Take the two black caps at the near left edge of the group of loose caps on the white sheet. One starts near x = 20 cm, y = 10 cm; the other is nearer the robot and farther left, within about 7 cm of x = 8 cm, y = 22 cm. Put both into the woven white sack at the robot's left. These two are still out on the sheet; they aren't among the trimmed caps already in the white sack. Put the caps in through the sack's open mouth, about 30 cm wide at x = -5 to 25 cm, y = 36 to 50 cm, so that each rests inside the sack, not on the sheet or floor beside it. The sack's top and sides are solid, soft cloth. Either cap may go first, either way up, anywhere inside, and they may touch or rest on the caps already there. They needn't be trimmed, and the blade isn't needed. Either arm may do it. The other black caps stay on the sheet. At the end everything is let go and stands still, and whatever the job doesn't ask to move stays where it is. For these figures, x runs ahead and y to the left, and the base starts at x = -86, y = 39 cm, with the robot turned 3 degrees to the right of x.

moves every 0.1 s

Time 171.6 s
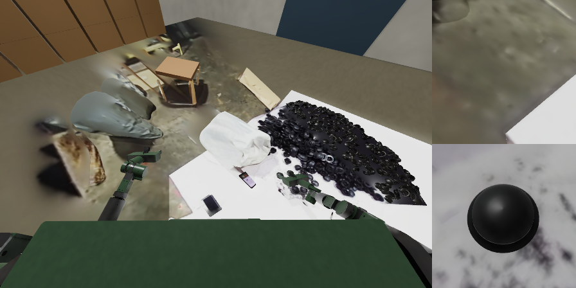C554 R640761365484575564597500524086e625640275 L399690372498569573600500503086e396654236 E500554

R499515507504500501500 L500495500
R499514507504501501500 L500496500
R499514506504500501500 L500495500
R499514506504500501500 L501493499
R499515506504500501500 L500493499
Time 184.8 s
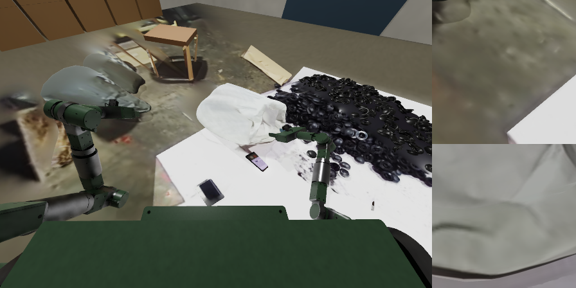C554 R600673400465565568590502544086e603646273 L399610371498569573600501503086e391636287 E500554

R514496473498502497500e502508481
R510498480498501498500e502505486
R505500488e501503492
R502500495e500502496
hold
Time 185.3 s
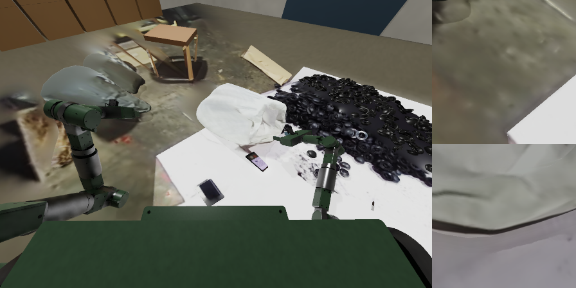C554 R604672393467567567590501543086e605648267 L399610371498569573600501503086e391636287 E500554

hold
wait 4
R518507494499501499500e508501496
R564520477497502500500e531500486
R613525457497504501500e556497475
R637515444500506500500e567492468
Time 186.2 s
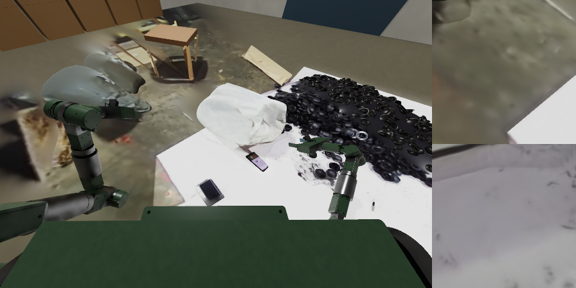C554 R629678384469568566591502541086e616647263 L399610371498569573600501503086e391636287 E500554

R626499445502505499500e562488468
R584492462502503499500e543489479
R535495485e518495491
R506500497
hold
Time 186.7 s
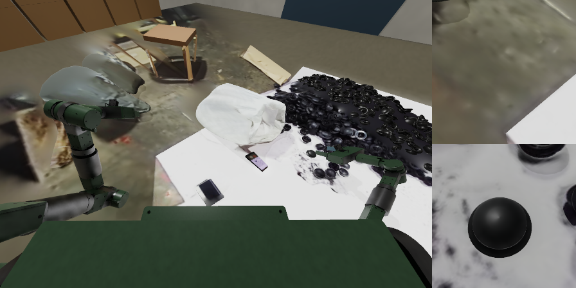C554 R666677368473567569593500536086e634643254 L399610371498569573600501503086e391636287 E500554

hold
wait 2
R499506502
R498511504
R498513506
R497514506
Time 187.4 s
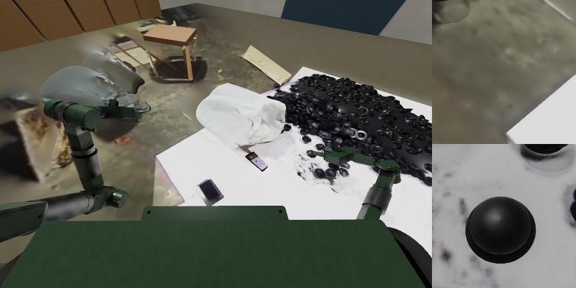C554 R665681370473567569593500536086e633644255 L399610371498569573600501503086e391636287 E500554

R497514506
R497513505
R497513505
R497514506
R499509504
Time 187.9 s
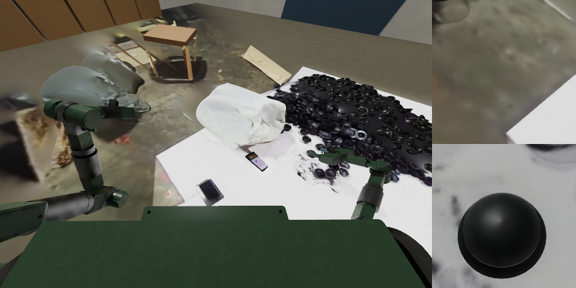C554 R663687373473567569593500536086e631644257 L399610371498569573600501503086e391636287 E500554

R499508504
R498511505
R497513505
R498510504
R498508504
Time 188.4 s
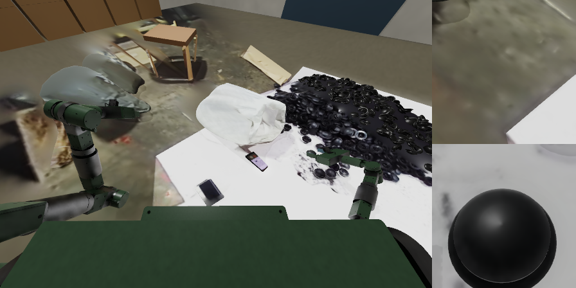C554 R662692375473567569593500536086e630644259 L399610371498569573600501503086e391636287 E500554

R499508504
R499506502500501500460
R500502500500501500460
R500501500500500500460
R500500500500500500460
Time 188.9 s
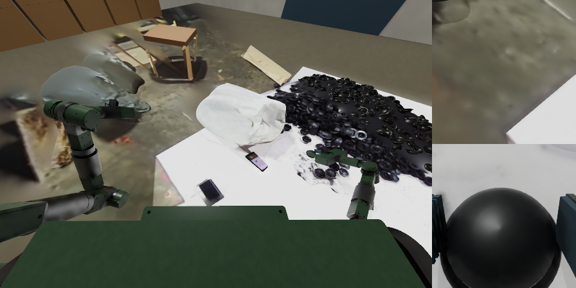C554 R662694376473567569593500536056e630644260 L399610371498569573600501503086e391636287 E500554

R500500500500500500460
R500501500500500500460
R499495500
R498489500
R498486501
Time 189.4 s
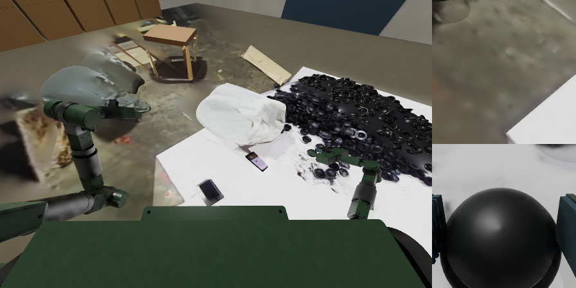C554 R662692376473567569593500536056e630644260 L399610371498569573600501503086e391636287 E500554

R498486501
R498487501
R498487501
R498486501
R498486501
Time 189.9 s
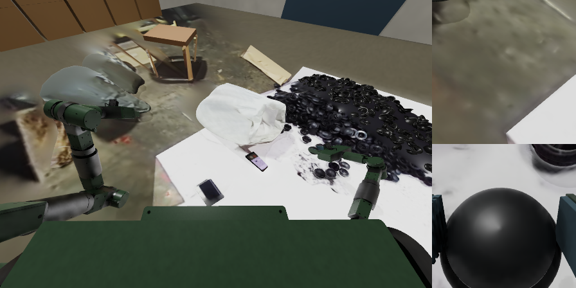C554 R660685377473567569593501536056e630644260 L399610371498569573600501503086e391636287 E500554

R499492500
hold
hold
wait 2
R495501504e499500502
R482501513500498501490e497500507
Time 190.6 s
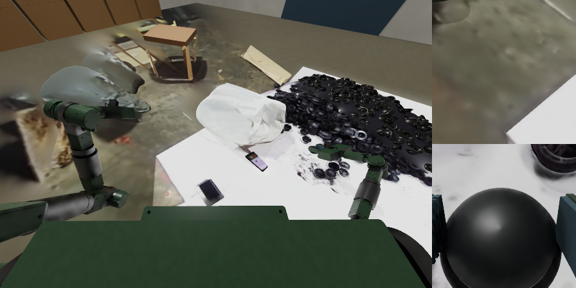C554 R658683378473567569593500536056e629644261 L399610371498569573600501503086e391636287 E500554

R464502525500496502490e494500513
R446502536500495503490e490499519
R432501543500494503490e487498523
R421499547500494503490e485497527
R414497546500493502490e484495529
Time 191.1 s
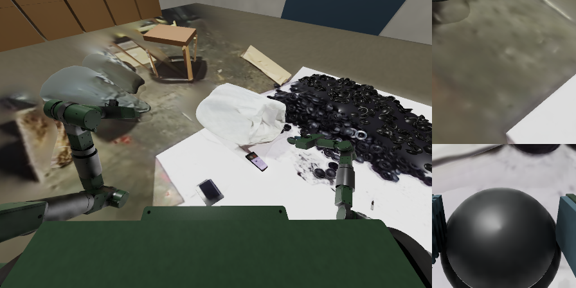C554 R625683397463566566589505545056e624642271 L399610371498569573600501503086e391636287 E500554

R410496543500492501490e484493530
R411495539501493500490e484492531
R415496534501493499490e485490530
R422496528500493498490e486489530
R433495523501495497490e487488527
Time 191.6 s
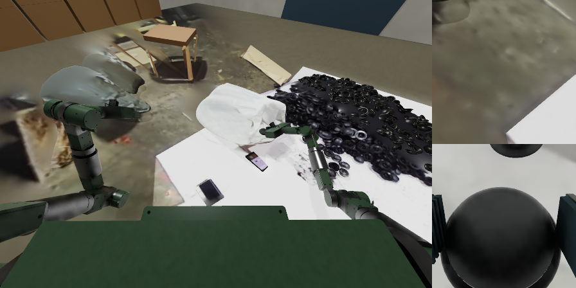C554 R581681415456566561583504555056e616637286 L399610371498569573600501503086e391636287 E500554

R444496519502496497490e489490523
R455498514501496497490e491490519
R468498510501497498490e493492515
R482498506e496496508
R494500502e499499503
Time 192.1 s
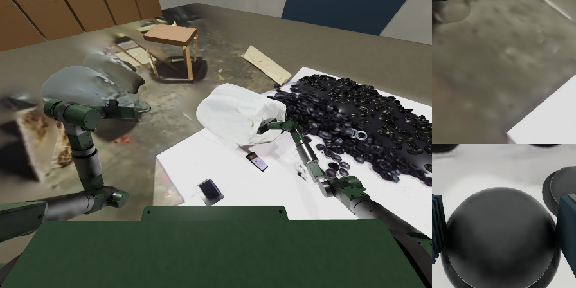C554 R564680420456566560580500559056e612633294 L399610371498569573600501503086e391636287 E500554

hold
hold
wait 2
R496504502
R492508505
R489509506
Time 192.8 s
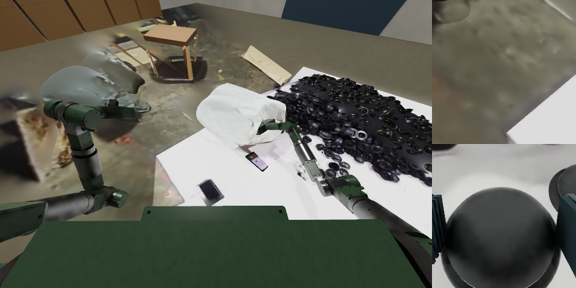C554 R562682421456567560581500559056e610633295 L399610371498569573600501503086e391636287 E500554

R489508506
R490509506
R490509506
R489509506500500499490
R489509506
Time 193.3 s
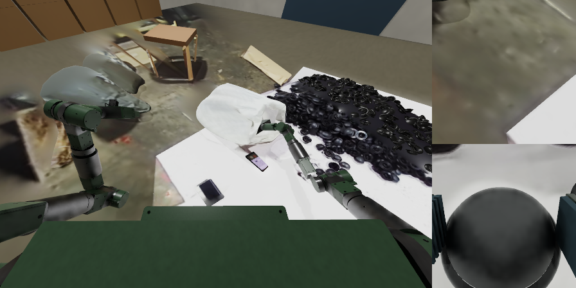C554 R556687424456567560581500559056e605631298 L399610371498569573600501503086e391636287 E500554

R493505504
R494504503
R494506503
R494509505
R495511507
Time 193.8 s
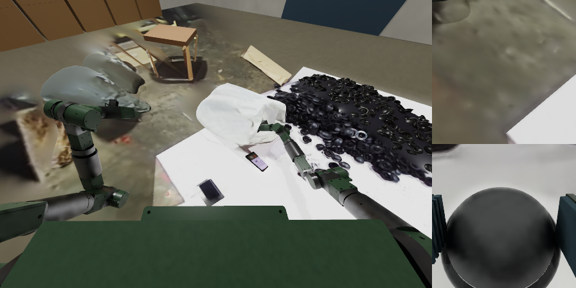C554 R553691426456567560580499559056e601629301 L399610371498569573600501503086e391636287 E500554

R496508505
R497505504
R498506503
R498504502499500500520
R499501501499500500520
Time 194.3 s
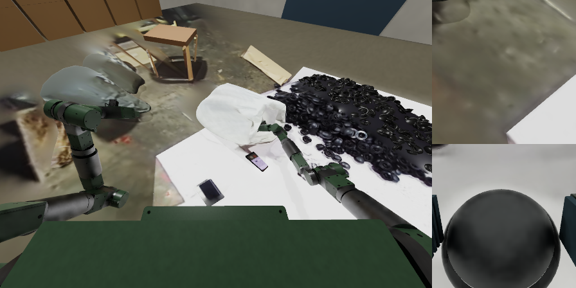C554 R552693428456567560580500559068e598627304 L399610371498569573600501503086e391636287 E500554

R500499500500500500514
R500501500
hold
hold
R502496496
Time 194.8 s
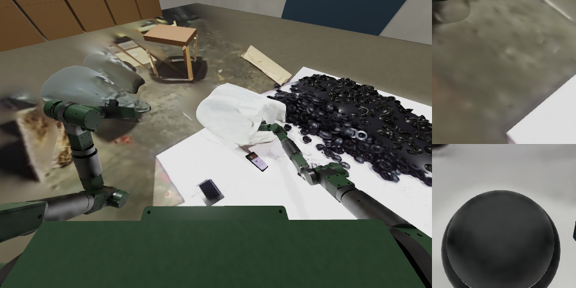C554 R552693428456567560581500559075e598627304 L399610371498569573600501503086e391636287 E500554

R505492493
R507492491
R507492491
R507492492
R507492492
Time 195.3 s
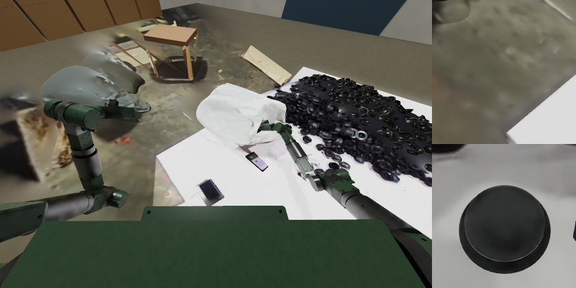C554 R555687424456567560581500559075e604631299 L399610371498569573600501503086e391636287 E500554

R507492491
R507492491
R505495495
R502499499
hold
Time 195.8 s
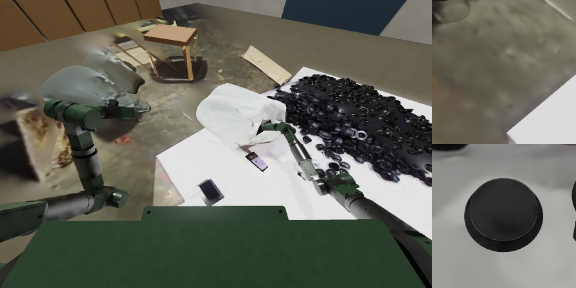C554 R557684421456567560581500559075e608633295 L399610371498569573600501503086e391636287 E500554

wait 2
R502499498500500501500e502503497
R508492492501500504500e507507489
R518483484501500508500e513513478
R531474476502501509500e518517470
R545465470504501509500e523518462
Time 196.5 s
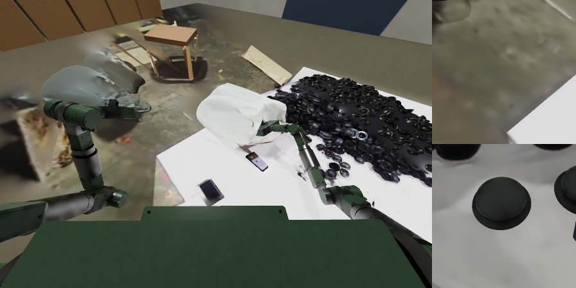C554 R564677415450562561580507559075e612637288 L399610371498569573600501503086e391636287 E500554

R556459464505501508500e526517457
R564455459506502506500e527515455
R565455455508501503500e527512454
R561457453508501500500e525508456
R552463456507501497500e522505462
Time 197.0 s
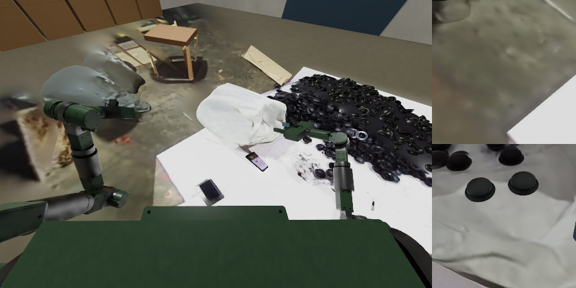C554 R598650392447548570581505559075e627644265 L399610371498569573600501503086e391636287 E500554

R539472464505500496500e517502471
R523484478503499498500e510501484
R509494492e504500494
R502500498
hold
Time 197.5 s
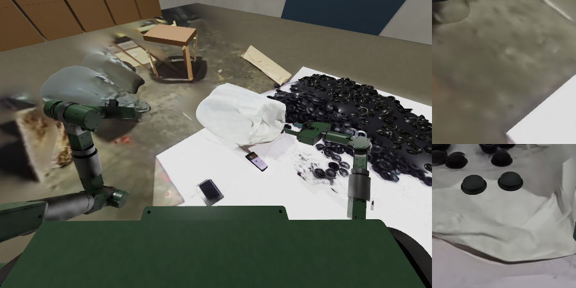C554 R607644384447547571580500559075e631644258 L399610371498569573600501503086e391636287 E500554

hold
hold
hold
hold
hold
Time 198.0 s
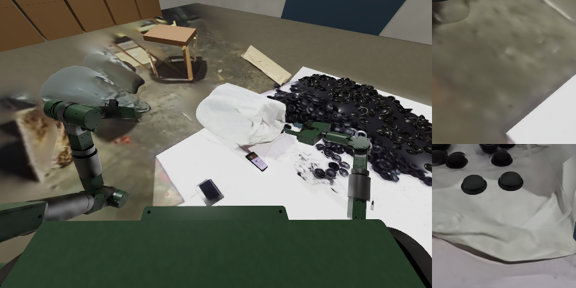C554 R607644384447547571580500559075e631644258 L399610371498569573600501503086e391636287 E500554

hold
hold
hold
hold
hold
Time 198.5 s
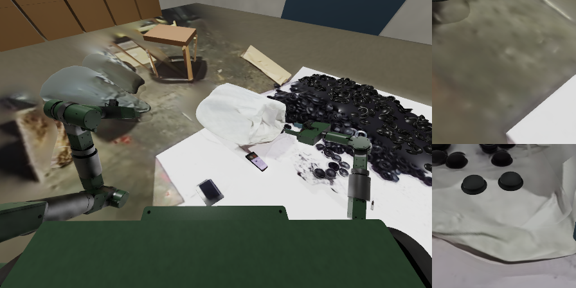C554 R607644384447547571580500559075e631644258 L399610371498569573600501503086e391636287 E500554

done
